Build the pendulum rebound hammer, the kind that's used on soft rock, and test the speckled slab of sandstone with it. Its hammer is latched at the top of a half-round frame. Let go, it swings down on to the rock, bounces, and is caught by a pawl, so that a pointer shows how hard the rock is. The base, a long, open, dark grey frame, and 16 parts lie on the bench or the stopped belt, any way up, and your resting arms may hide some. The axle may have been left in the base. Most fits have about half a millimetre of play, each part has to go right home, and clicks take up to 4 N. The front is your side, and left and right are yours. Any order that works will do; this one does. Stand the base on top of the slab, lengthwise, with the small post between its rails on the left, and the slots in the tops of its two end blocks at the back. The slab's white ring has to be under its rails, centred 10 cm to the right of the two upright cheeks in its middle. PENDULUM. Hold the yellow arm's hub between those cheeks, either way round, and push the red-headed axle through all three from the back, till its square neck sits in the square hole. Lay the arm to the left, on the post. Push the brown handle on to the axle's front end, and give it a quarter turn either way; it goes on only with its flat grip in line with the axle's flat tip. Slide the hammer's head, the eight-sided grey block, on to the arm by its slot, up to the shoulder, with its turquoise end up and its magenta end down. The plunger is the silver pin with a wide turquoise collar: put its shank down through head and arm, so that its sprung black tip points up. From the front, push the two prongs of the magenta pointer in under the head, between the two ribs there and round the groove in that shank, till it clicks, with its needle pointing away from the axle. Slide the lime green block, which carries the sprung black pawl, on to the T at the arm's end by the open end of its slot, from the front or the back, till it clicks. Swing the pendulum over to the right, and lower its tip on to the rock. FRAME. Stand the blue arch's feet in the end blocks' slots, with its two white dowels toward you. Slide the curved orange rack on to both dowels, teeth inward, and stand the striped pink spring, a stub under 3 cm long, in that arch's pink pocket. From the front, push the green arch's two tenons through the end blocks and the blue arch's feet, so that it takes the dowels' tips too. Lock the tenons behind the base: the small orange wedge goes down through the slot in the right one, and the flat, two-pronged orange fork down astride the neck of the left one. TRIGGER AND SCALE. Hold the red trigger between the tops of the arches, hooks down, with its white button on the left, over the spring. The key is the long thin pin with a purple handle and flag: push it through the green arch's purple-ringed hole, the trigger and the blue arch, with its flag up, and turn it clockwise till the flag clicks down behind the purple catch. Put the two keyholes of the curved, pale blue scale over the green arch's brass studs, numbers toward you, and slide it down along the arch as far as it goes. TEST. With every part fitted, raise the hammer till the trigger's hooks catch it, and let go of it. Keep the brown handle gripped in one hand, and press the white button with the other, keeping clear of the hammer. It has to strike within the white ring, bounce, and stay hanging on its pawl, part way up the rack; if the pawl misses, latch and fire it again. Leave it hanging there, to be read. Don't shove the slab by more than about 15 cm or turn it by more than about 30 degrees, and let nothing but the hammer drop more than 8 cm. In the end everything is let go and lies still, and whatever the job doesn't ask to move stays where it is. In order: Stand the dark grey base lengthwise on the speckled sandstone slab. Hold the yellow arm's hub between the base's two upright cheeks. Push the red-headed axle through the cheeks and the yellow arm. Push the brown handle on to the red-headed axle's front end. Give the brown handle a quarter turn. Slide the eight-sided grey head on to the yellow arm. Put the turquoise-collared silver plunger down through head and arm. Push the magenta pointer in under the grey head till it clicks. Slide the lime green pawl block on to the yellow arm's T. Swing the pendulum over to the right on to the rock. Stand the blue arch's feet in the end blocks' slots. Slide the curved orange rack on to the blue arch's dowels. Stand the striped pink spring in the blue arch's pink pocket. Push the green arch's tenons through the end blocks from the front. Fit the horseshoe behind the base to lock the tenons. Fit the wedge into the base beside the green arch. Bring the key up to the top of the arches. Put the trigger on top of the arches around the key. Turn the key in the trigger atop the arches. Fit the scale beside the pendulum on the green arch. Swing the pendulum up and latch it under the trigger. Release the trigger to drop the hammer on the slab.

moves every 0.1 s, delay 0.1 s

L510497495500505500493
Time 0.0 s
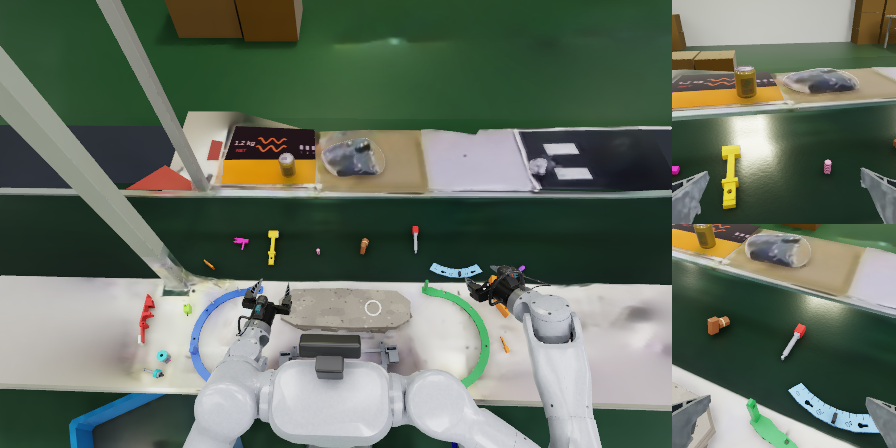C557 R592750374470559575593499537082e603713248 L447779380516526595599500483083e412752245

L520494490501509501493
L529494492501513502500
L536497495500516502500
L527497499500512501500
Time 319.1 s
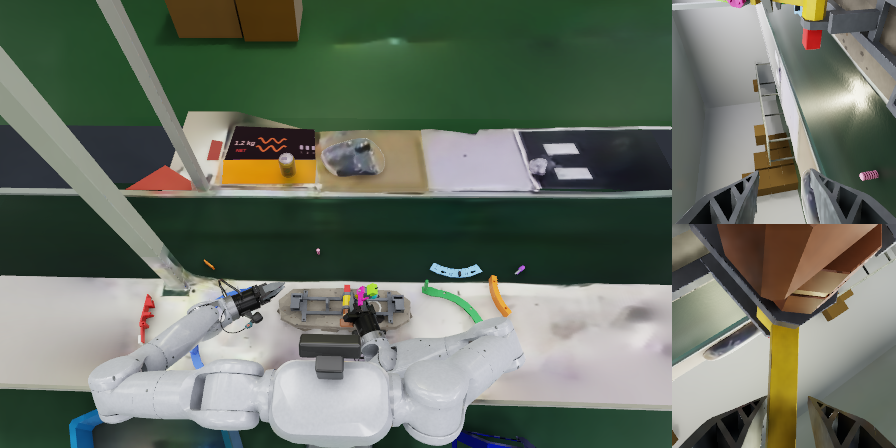C557 R508794378473516595421440488020e592743317 L452787383585514551483599501028e376726294

R509509495495507513495
R507507495496505513500
R506507495496503514500
R506508496495503515500
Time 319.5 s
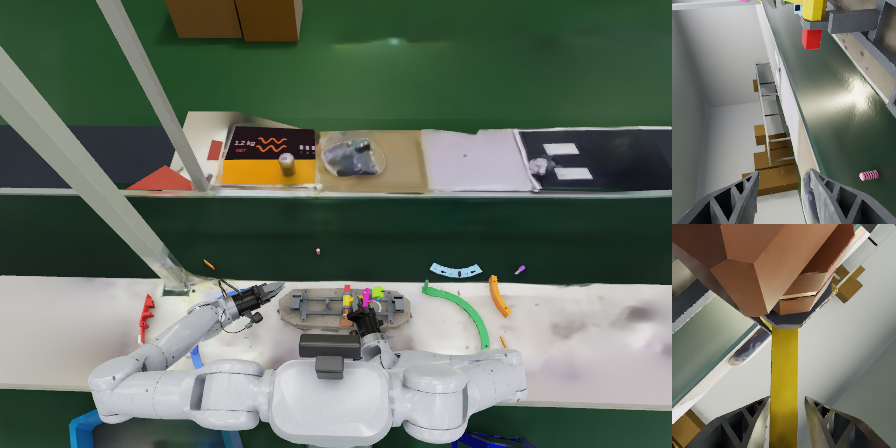C557 R511796377476516596434425497017e594749303 L452787383585514551483599501028e376726294

R506508496495503516500
R504507498495503515500
R503507498494503513500
R502505500493503513500e499505478
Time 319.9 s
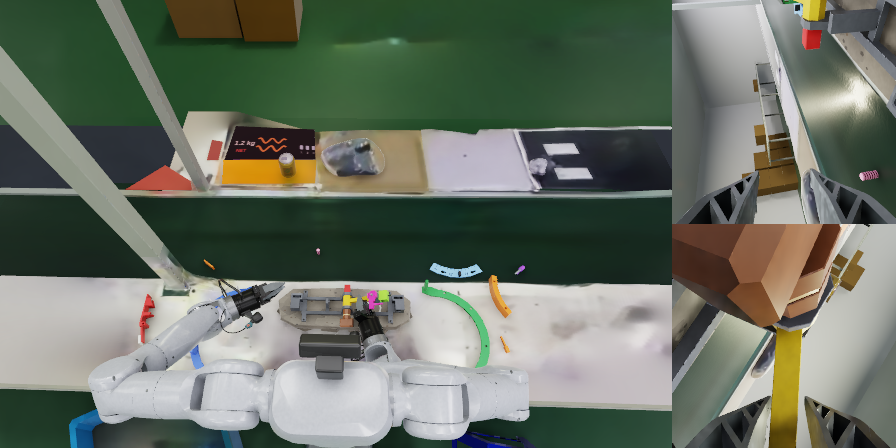C557 R513799376477520595452413507017e595752294 L452787383585514551483599501028e376726294

R501504501493503513500e498506476
R501502500495502509500
R500501500495502508500
R499500501494502509500
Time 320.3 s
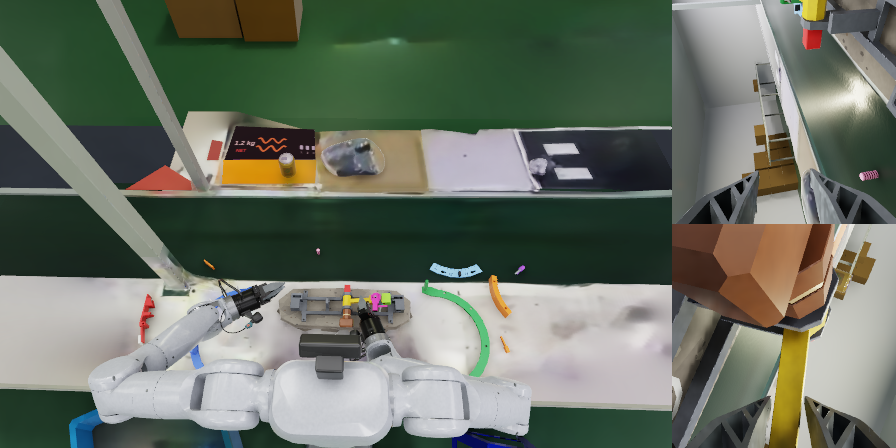C557 R514802376478526594465408517017e594753288 L452787383585514551483599501028e376726294

R499499501497501506500e496505485
R499499501497502507500e495506483
R500502500494504510500
R499501501494503509500
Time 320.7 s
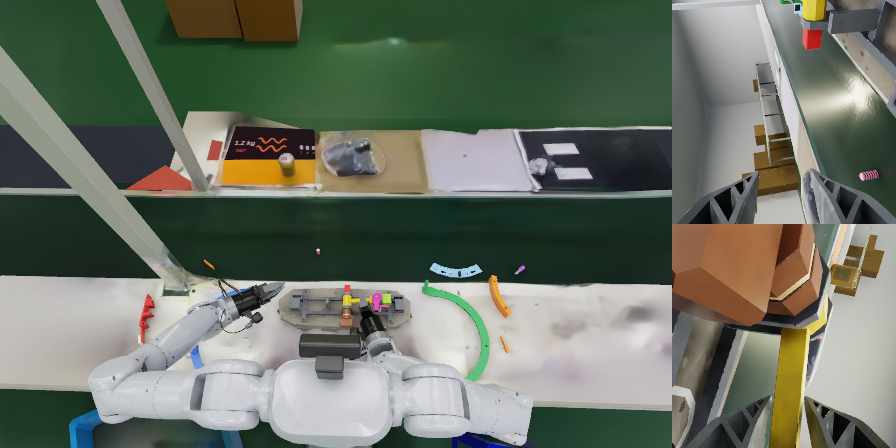C557 R514804376478531592476406526017e593754284 L452787383585514551483599501028e376726294

R499499502495503509500
R499500501495504510500e494505488
R499499501496503508500e494505487
R498500500496503509500
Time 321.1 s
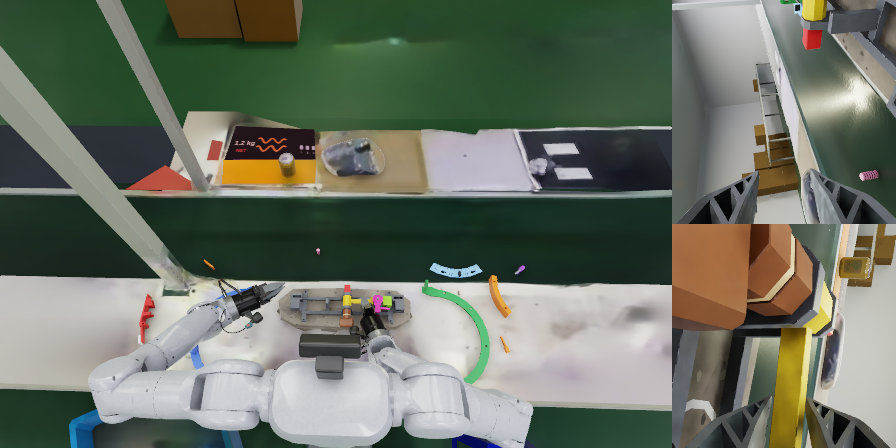C557 R514805377478536591488407534017e592755281 L452787383585514551483599501028e376726294

R498501500496504509500
R498500501498503507500
R498499501500502505500
hold
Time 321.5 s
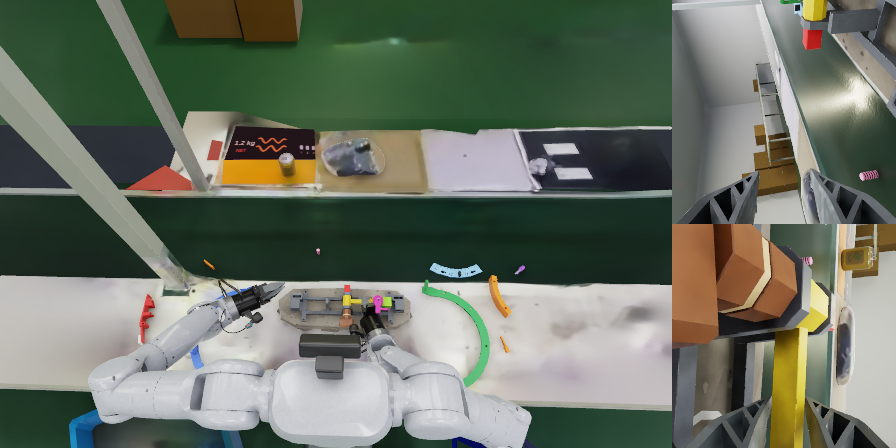C557 R514806377478537590499407538017e591756278 L452787383585514551483599501028e376726294

hold
hold
hold
R500499499500499500506
R501498497500500500506
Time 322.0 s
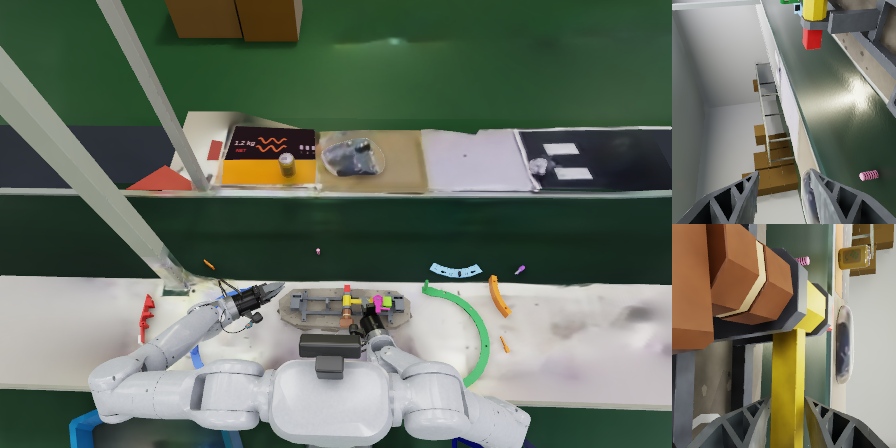C557 R514806377478537590500407538018e590757277 L452787383585514551483599501028e376726294

R502497493
R503498491
R503498491
R503498492
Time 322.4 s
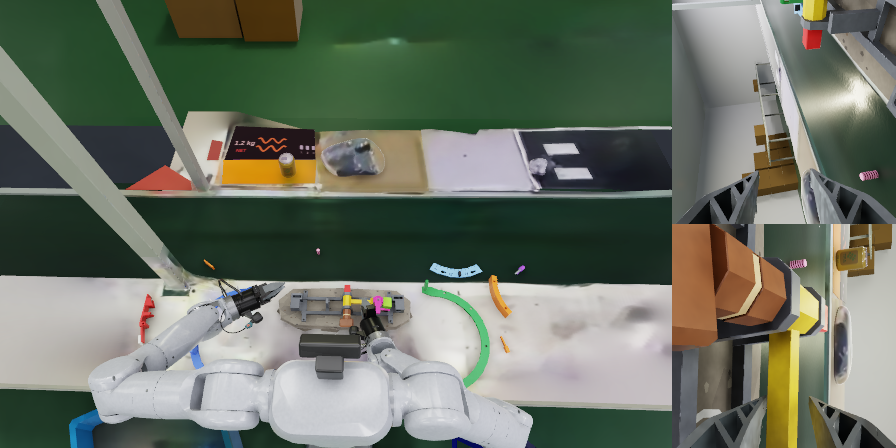C557 R514804374478537590500407538022e591755276 L452787383585514551483599501028e376726294

R503498492
R503499493e501497490
R503499494e500498489
R502499494
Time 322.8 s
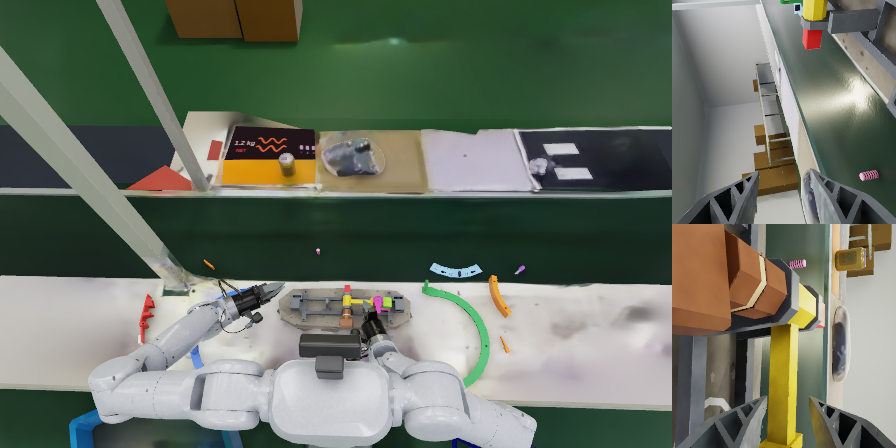C557 R515803372479537591499407537022e592754274 L452787383585514551483599501028e376726294

R501499494
R501499494
R502500496
R502499496
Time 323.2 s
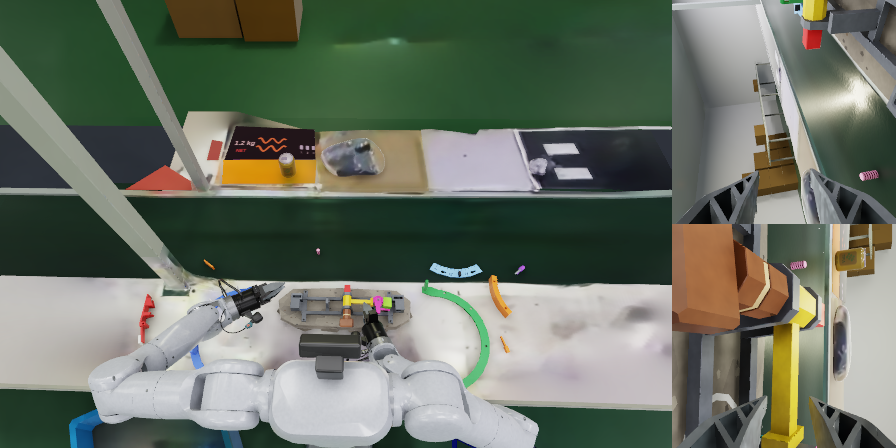C557 R515803370478537590500407538022e592754272 L452787383585514551483599501028e376726294

R502499495
R502499495e500498491
R503499495e499498490
R502499494
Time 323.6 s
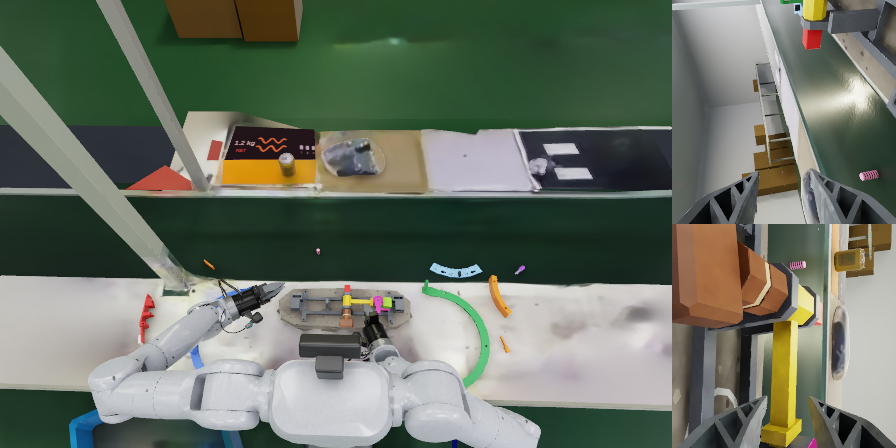C557 R516802368478537591500407537022e593753270 L452787383585514551483599501028e376726294

R501499494
R501499495
R502500497
R502500499
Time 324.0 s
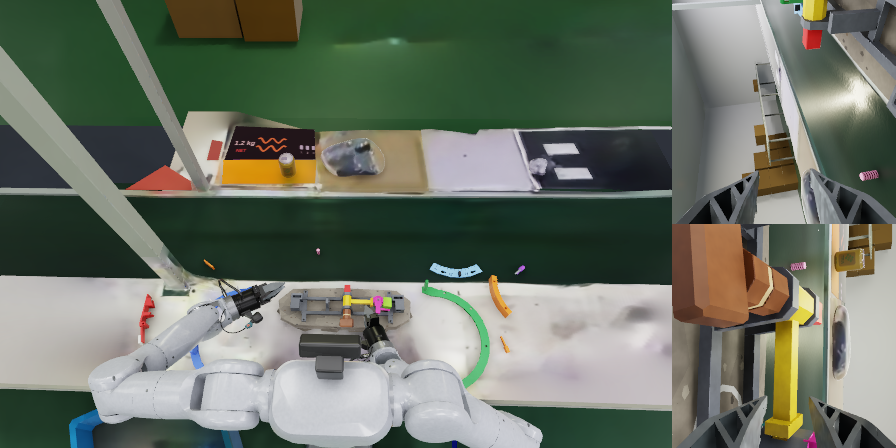C557 R516801367478537590500407538022e593752269 L452787383585514551483599501028e375725294

hold
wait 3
L491501495499500504500
L481502491498500507500
L472505487496501513518
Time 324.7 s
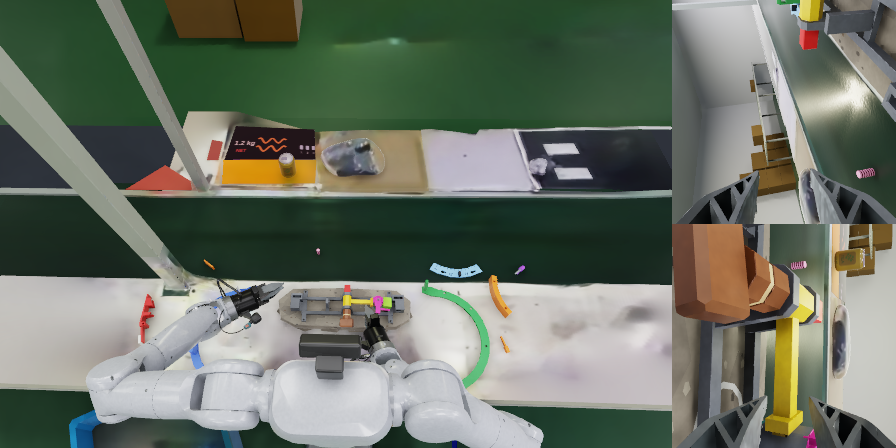C557 R516801367478537590500407538022e593752269 L449787381584518551479598500028e375721294

L468508485495502517518
L478505490497501511511
L478506490497501511500
L472510486496502515500
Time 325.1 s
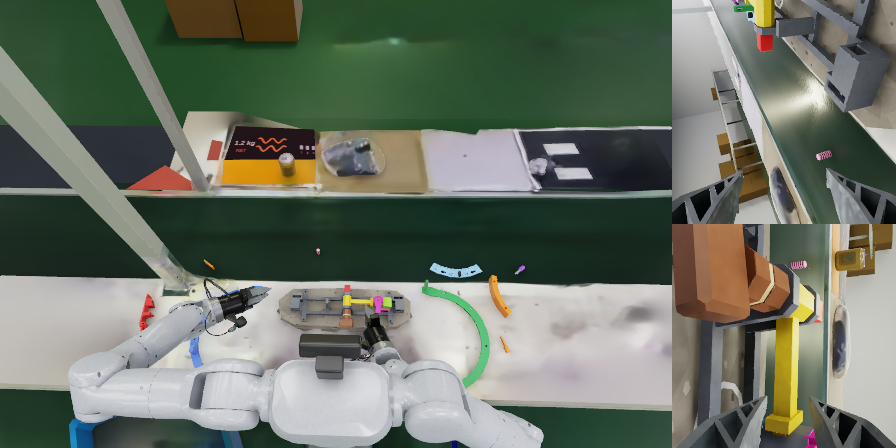C557 R516801367478537590500407538022e593752269 L439789377580536548462592495045e373709293

L478506491497501511500
L478506490496502511500
L472509486495502515500
L477506491497501511500
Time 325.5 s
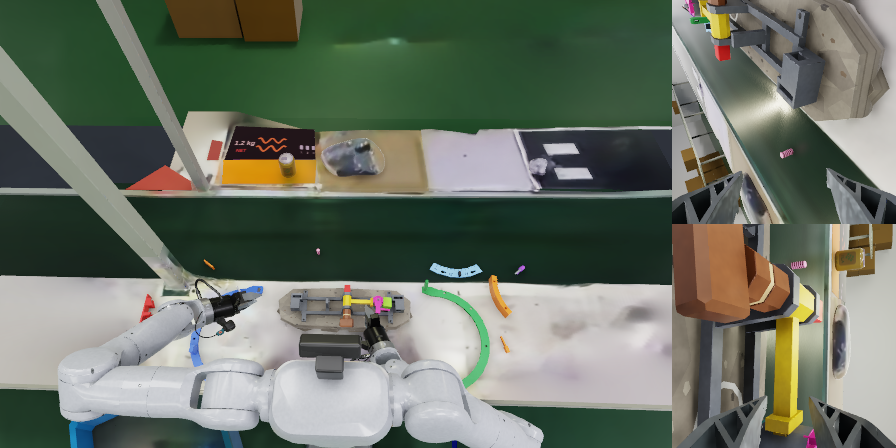C557 R516801367478537590500407538022e593752269 L428792373573553543445583492045e373700293

L479506490496502511500
L472510486495503515500
L478505491497502511500
L478505490496502510500
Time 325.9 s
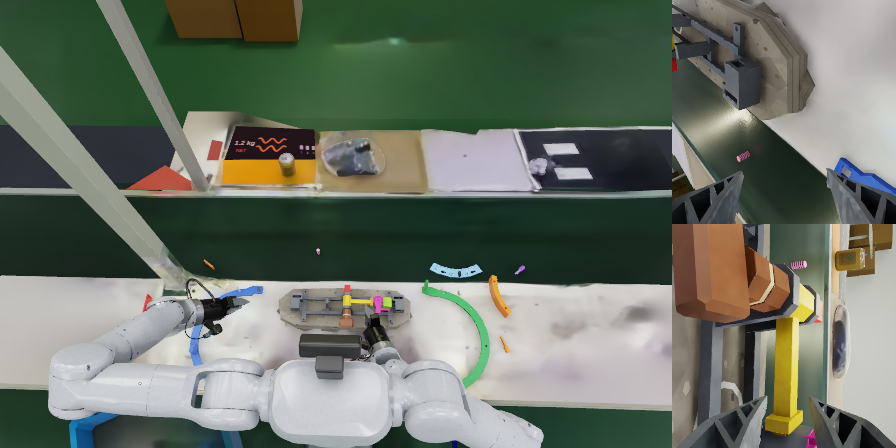C557 R516801367478537590500407538022e593752269 L419795369564566539432572489045e374692293

L472509486494503514500
L478506491496503511500
L479505492497503510500
L471508488495503514500e505484506
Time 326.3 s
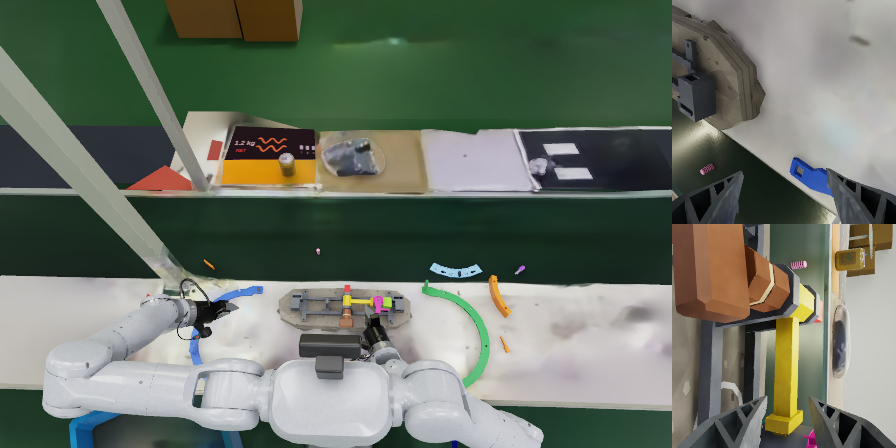C557 R516801367478537590500407538022e593752269 L410798365554578532421560488045e375687293

L478505491496502511500e505486506
L478505490495503511500
L472508487494504514500
L479504492496503510500
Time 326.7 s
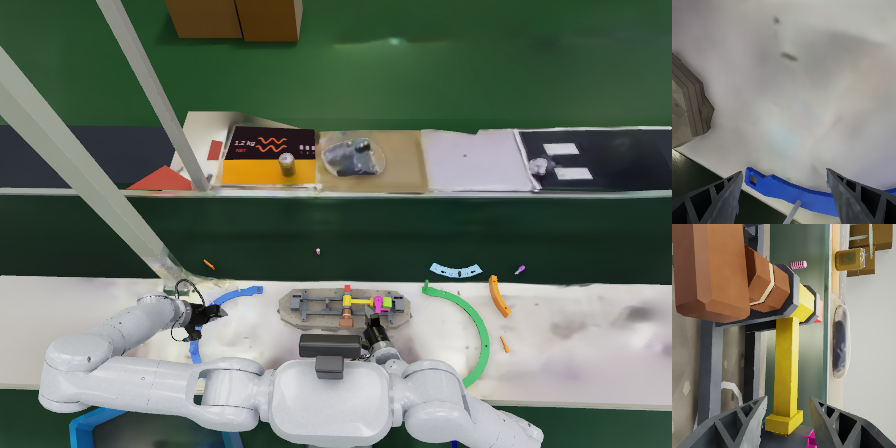C557 R516801367478537590500407538022e593752269 L399801360540589524411543488045e376683295

L479505491496503510500
L470508488494504514500
L478505492495503510500
L478504492495503509500
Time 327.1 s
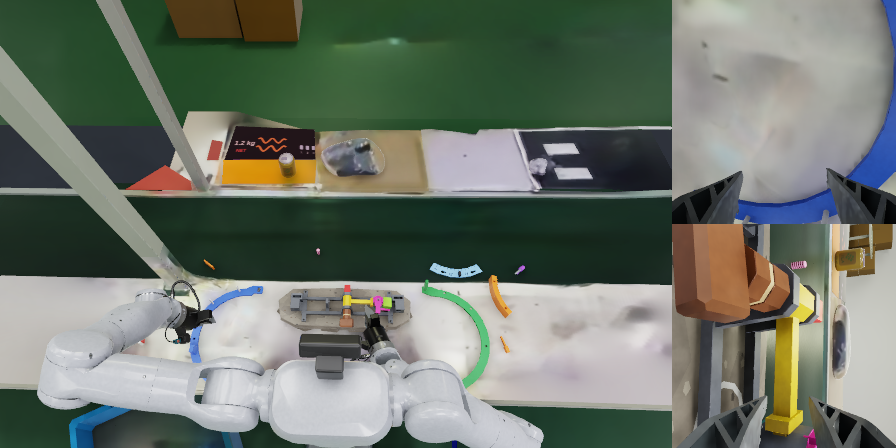C557 R516801367478537590500407538022e593752269 L390803356527595516405529489045e377681296

L473506489494504512500
L478505492496503510500
L483505494496503508500
L483507493495503509500
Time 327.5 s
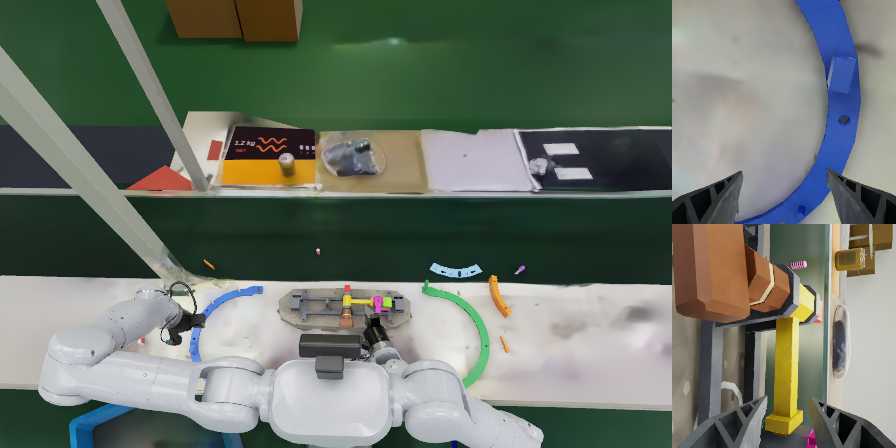C557 R516801367478537590500407538022e593752269 L381805353514599508401515493045e377681297

L485507494496502508500
L489506494496502506500
L493503497498501503500
L497505499499501502500e500501505
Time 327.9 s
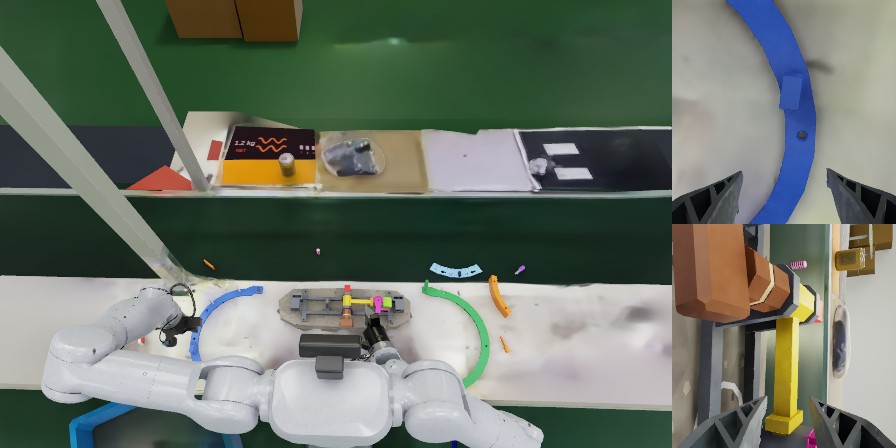C557 R516801367478537590500407538022e593752269 L376807351505600503400505495045e377682299

L497507499499501502500e500503505
L497507498498501503500
L497507498498501503500
L498507498
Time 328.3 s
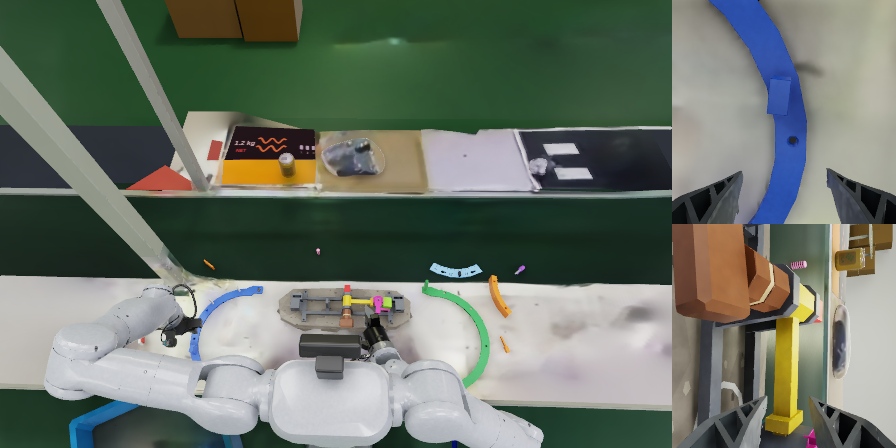C557 R516801367478537590500407538022e593752269 L375810350502600501400502496045e376684300

L497508498499500502500
L498505499
L501502500
hold
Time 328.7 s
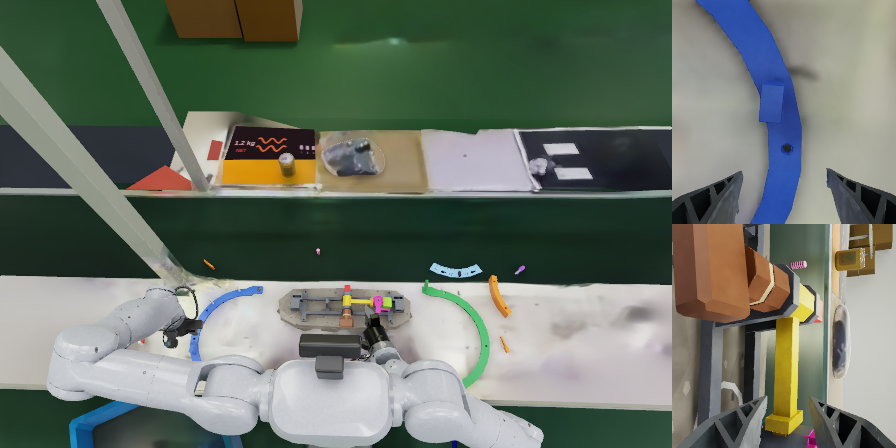C557 R516801367478537590500407538022e593752269 L374811350500600500400500496045e376686300

hold
hold
L500507499
L500513499
L501519498
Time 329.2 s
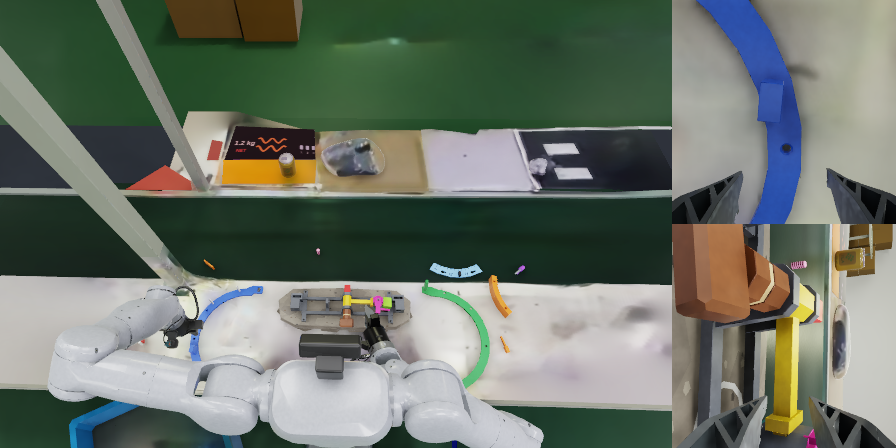C557 R516801367478537590500407538022e593752269 L374814350500600500400500496045e375689299

L501519499
L501517499
L501510500
L501508500
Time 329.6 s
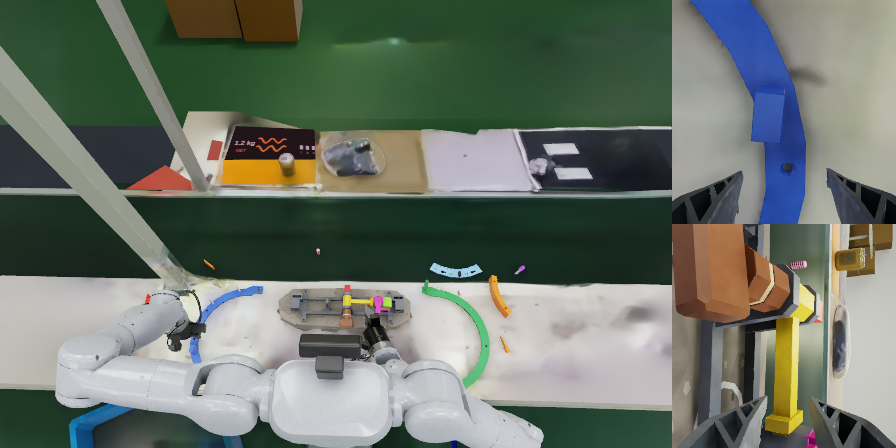C557 R516801367478537590500407538022e593752269 L374820350500600500400500496045e374696298

L500508500e499508500
L500509500e499508500
L500508500
L500507499
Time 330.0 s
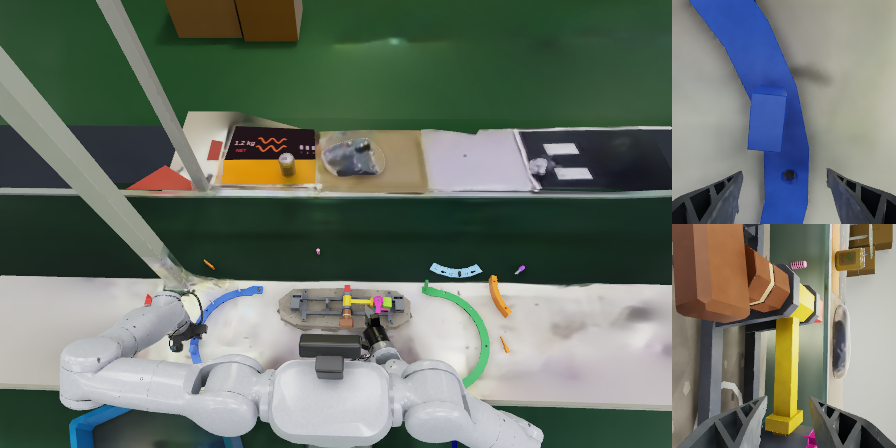C557 R516801367478537590500407538022e593752269 L374823350500600500400500496045e373700297

L500507500
L500507500
L501504500500500499460
L501501500500500499460
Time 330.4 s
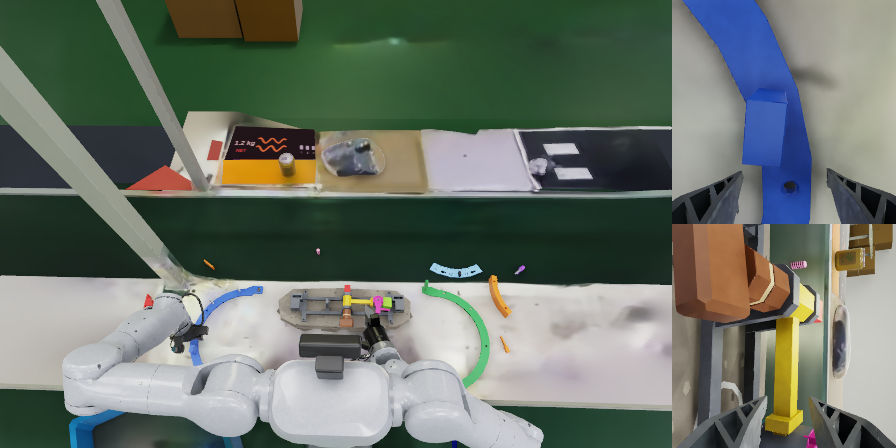C557 R516801367478537590500407538022e593752269 L374825350500600500400500496032e373704296

L500500501500500500468
L500500500500500500475
L500500500501500500475
L500500500501500500475
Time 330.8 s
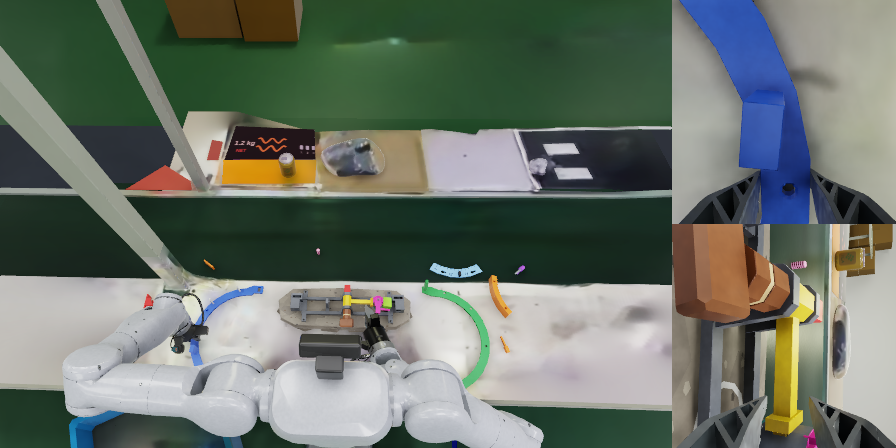C557 R516801367478537590500407538022e593752269 L374825350500600500400500496026e373704295

hold
hold
hold
hold
R496496498500497496518 L500496500
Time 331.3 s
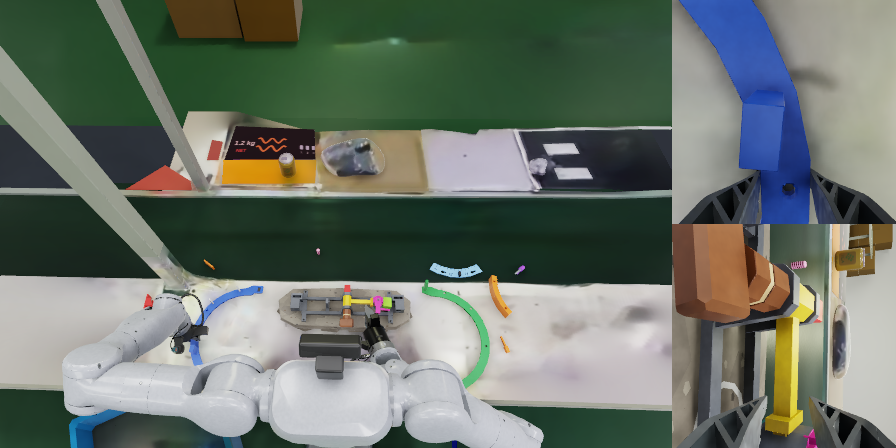C557 R516801367478537590500407538022e593752270 L374825350500600500400500496026e373702296

R492491497500495493518 L500492500
R489488498500493491511 L502488501501498500490
R488488500500492489500 L504486503502495499490
R490488501501493490500 L502487503502495500490
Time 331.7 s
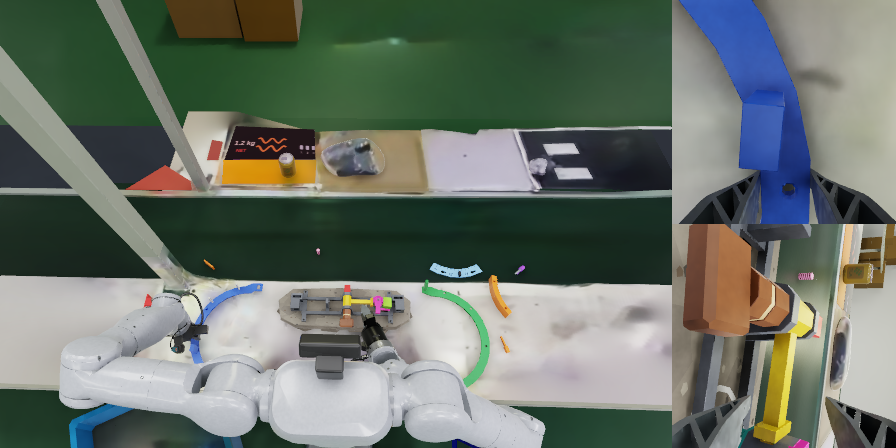C557 R513799365476541588484409538039e595751273 L376822350502600502400502492026e374697299

R490488503502494492500e499502505 L504489504503494499490
R489490503501493492500e497504503 L508490505504492498490
R488490503500494492500 L509489506504490498490
R490490503501495493500 L508491505504492498490
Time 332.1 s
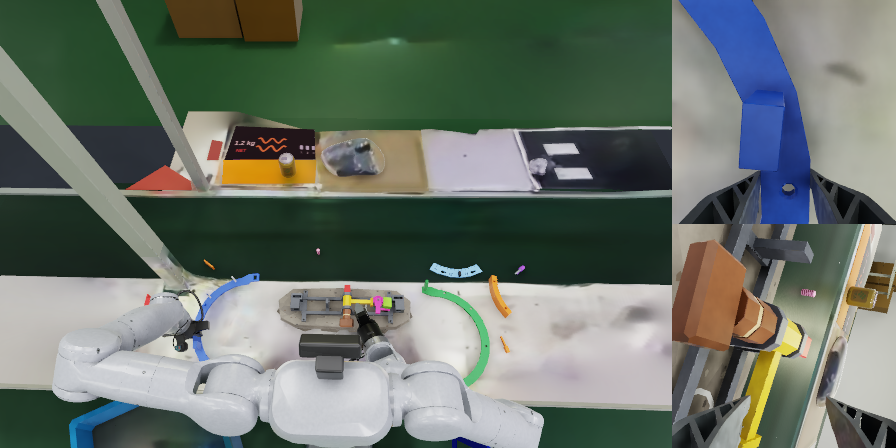C557 R510795366474544586468412536039e595751276 L379818352504600507402505480026e375691300

R488490503501494494500 L508492505503493497490
R488490503501494493500 L510492505502492496490
R487488504502494493500 L511491507502492496490
R487490504501494494500 L510492506502493496490
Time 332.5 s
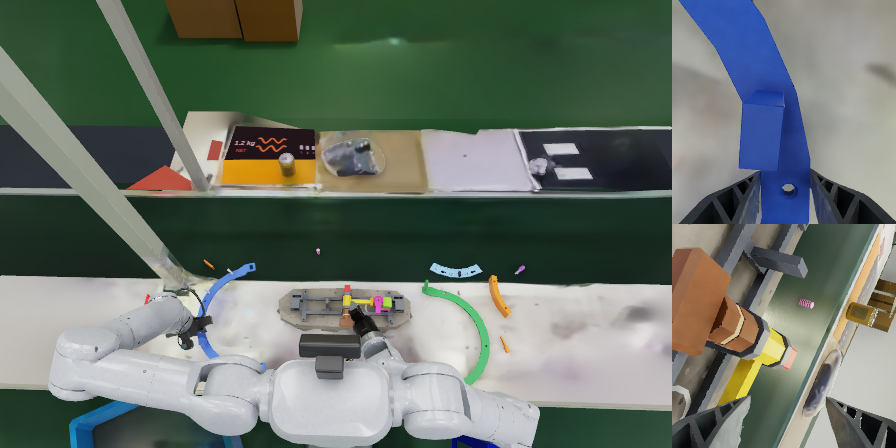C557 R506792367472546584456416532039e594753281 L383815353509599511406511469026e376688300

R488490504501494494500 L509492506502493496490
R488489505502493493500 L510492506501493495490
R487489504501493493500 L511491507501493494490
R489489504501494494500 L510492506500494494490
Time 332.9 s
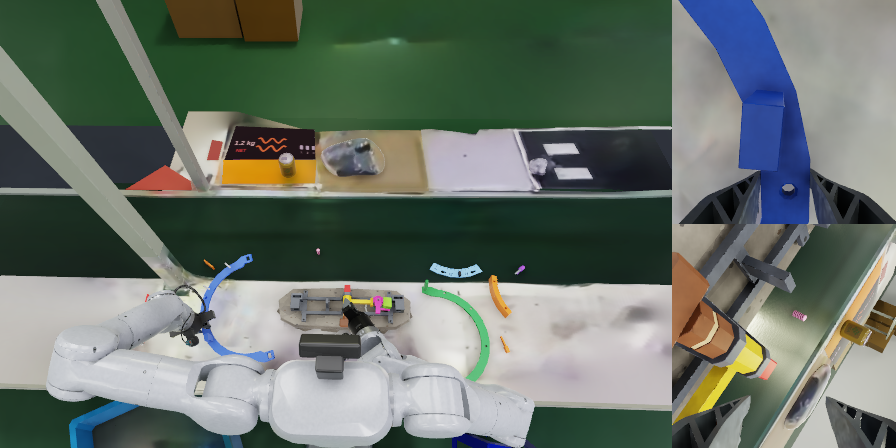C557 R502789368470549582445421527039e593754285 L388812355515598513410519460026e376686299

R489488505502494494500 L510492506500494494490
R490489505502493493500 L511491507500493494490
R489488506502493494500 L511491508500493494490
R490488506502494494500 L510492507500494494490
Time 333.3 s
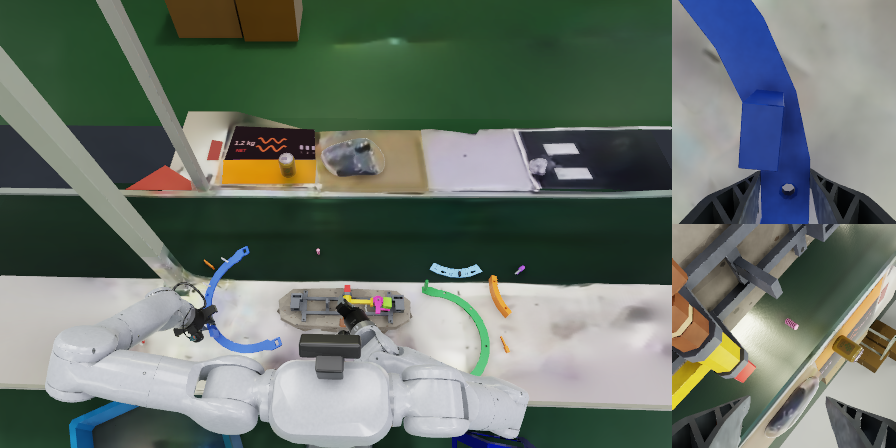C557 R499786369467551580435427520039e592756290 L392809357522596514417526451026e376685299

R491488506502494494500 L510491507500494494490
R492488506502493494500 L511491507500494494490
R493488506501493493500 L511491507500494494490
R493488507502493493500 L511492507500494494490
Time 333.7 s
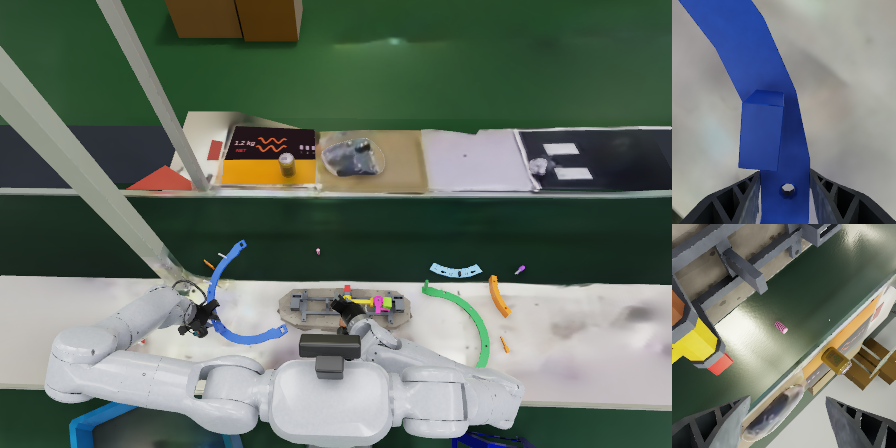C557 R496782371466554577426434513039e590756295 L397806359530594516424533444026e376685299

R493486508503493494500 L511491507499495493490
R495487508502493494500 L511491507499495493490
R496486508502493494500 L510491508499494493490
R496485509502494494500 L511492507499494493490
